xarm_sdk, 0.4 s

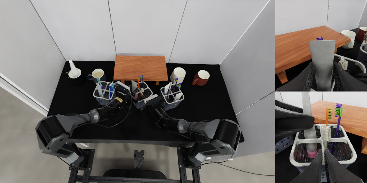R 294 -54 142, 84 43 -33, 46 -89 0, 3. L 339 14 173, 80 -54 -28, -55 -83 3, 34. Camera -95 10 883, 50 -2 -87, -1 -100 2
right.set_servo_cartesian([294.5, -53.8, 141.5, 179.5, -70.8, 27.9])
right.set_gripper_position(23)
left.set_servo_cartesian([339.0, 14.0, 173.1, 173.3, -73.7, -27.0])
left.set_gripper_position(286)

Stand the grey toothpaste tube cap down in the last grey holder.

right.set_servo_cartesian([293.5, -54.3, 135.6, 179.3, -69.4, 27.9])
left.set_servo_cartesian([340.6, 15.2, 157.0, 174.4, -74.8, -27.7])
left.set_gripper_position(0)
